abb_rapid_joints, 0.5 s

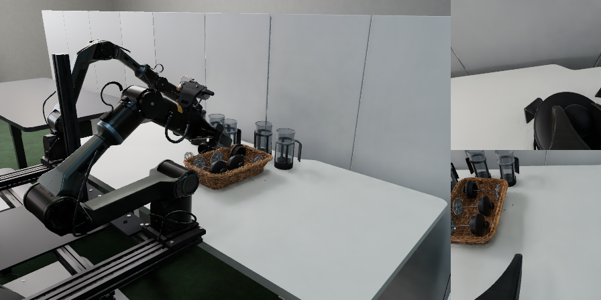R joints 1 -2 -28 -1 65 0, 107 -313 272, 85 1 -53, -1 -100 -2, 98. L joints -7 117 -75 -3 -6 5, 564 243 167, 83 -10 -55, -15 -99 -5, 26. Camera -487 -923 558, 68 64 -35, 69 -72 1
T_ROB_R: MoveAbsJ [1.5,-2.1,-28.0,-1.1,64.8,-0.2], vmax, fine, tool0;
T_ROB_R: g_MoveTo 98.0;
T_ROB_L: MoveAbsJ [-6.7,117.0,-74.9,-2.8,-5.9,5.1], vmax, fine, tool0;
T_ROB_L: g_MoveTo 25.6;

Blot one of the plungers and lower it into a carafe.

T_ROB_L: MoveAbsJ [-6.8,117.8,-74.5,-3.6,-6.8,5.9], vmax, fine, tool0;
T_ROB_L: g_MoveTo 0.0;
